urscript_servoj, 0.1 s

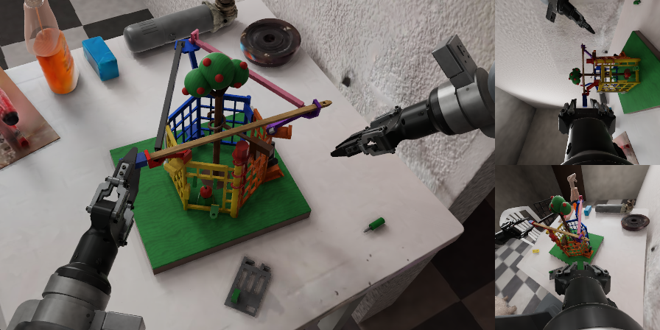R joints 47 16 -103 118 101 -31 0, 447 -187 203, 40 52 -76, 54 -80 -26, 19. L joints 2 -17 87 -117 19 21 -41, 491 129 254, 81 -58 1, 1 0 -100, 44. Camera 66 184 845, 51 -28 -81, -38 -92 8
servoj([0.8188, 0.2712, -1.7993, 2.0559, 1.7609, -0.5352, -0.0027]) # right
rq_move(208) # right
servoj([0.0346, -0.2981, 1.5107, -2.0467, 0.3245, 0.3669, -0.7179]) # left
rq_move(146) # left

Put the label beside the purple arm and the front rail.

rq_move(207) # right
servoj([0.0467, -0.2316, 1.5347, -2.0749, 0.3629, 0.3470, -0.7419]) # left
rq_move(143) # left
